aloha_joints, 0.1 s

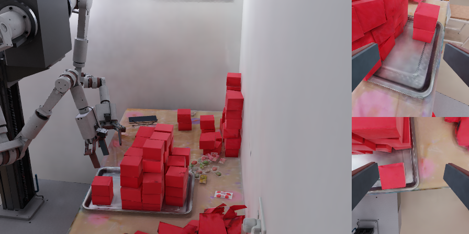R joints 113 -72 -81 -117 21 127 2, 389 -407 208, 25 1 -97, -3 -100 -2, 78. L joints -81 -95 156 -106 6 51 4, 334 -163 137, 32 -77 -56, -92 -40 3, 78. Camera 886 -1699 990, -17 90 -41, 98 18 0
[-1.410, -1.664, 2.725, -1.847, 0.104, 0.888, 0.066, 0.99, 1.972, -1.253, -1.407, -2.041, 0.370, 2.212, 0.042, 1.00]

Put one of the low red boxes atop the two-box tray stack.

[-1.391, -1.644, 2.726, -1.883, 0.129, 0.900, 0.045, 1.00, 1.972, -1.253, -1.407, -2.041, 0.370, 2.212, 0.042, 1.00]
